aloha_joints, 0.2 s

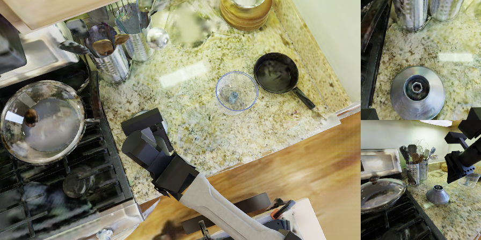R joints 33 98 87 -38 20 21, 385 203 153, 69 6 -72, 9 -100 0, 32. Camera 246 165 903, 22 -7 -97, -33 -94 0
[0.584, 1.712, 1.514, -0.668, 0.344, 0.368, 0.43]

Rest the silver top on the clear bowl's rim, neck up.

[0.565, 1.797, 1.572, -0.633, 0.331, 0.353, 0.97]
